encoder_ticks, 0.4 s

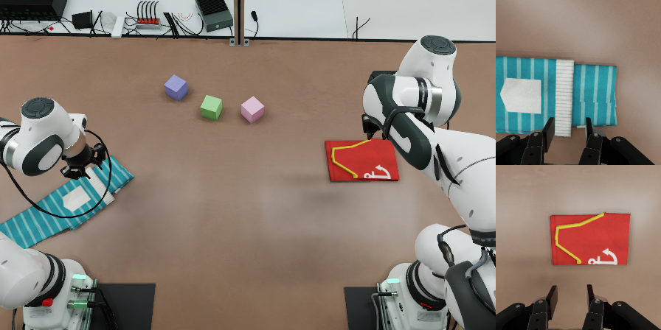R joints -30 -35 44 -144 27 115 -4, 380 -398 261, 0 1 -100, 2 -100 -1, 41. L joints -34 -20 25 -167 18 148 -70, 326 460 107, 2 1 -100, 69 -72 1, 42. Camera -147 -15 1145, 44 -1 -90, 1 -100 2
1706,1651,2546,407,2352,3358,2002,41,1664,1817,2331,143,2251,3735,1253,42

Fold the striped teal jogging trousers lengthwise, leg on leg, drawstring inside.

1706,1651,2546,407,2352,3358,2002,40,1660,1837,2333,136,2237,3754,1262,42
